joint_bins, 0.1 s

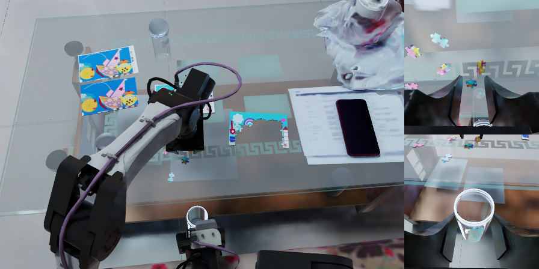R joints 78 129 46 61 72 22, 235 50 -24, 99 8 -12, 8 -100 -1, 51. L joints -31 126 104 -51 -9 -27, 406 68 24, 33 -1 -94, -5 -100 -1, 35. Camera 12 49 794, 49 -3 -87, -7 -100 -1

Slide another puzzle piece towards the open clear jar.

128 128 131 126 127 128 116 128 128 128 128 128 128 105
